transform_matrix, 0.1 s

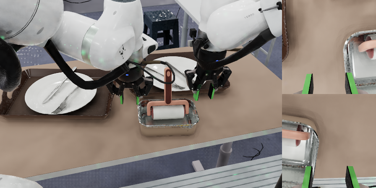R 306 -160 107, 1 2 -100, -5 -100 -2, 45. L 341 67 105, 20 -5 -98, -28 -96 -1, 44. Camera -310 189 632, 77 -19 -61, -23 -97 0
right matrix: 0.999 -0.053 0.006 0.306 -0.053 -0.998 0.024 -0.160 0.005 -0.024 -1.000 0.107; gripper: 0.045
left matrix: 0.937 -0.285 0.204 0.341 -0.282 -0.958 -0.046 0.067 0.208 -0.014 -0.978 0.105; gripper: 0.044

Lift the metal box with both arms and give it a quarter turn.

right matrix: 0.992 -0.115 -0.054 0.297 -0.114 -0.993 0.020 -0.148 -0.056 -0.014 -0.998 0.106; gripper: 0.040
left matrix: 0.949 -0.260 0.179 0.332 -0.256 -0.966 -0.043 0.056 0.184 -0.006 -0.983 0.105; gripper: 0.040
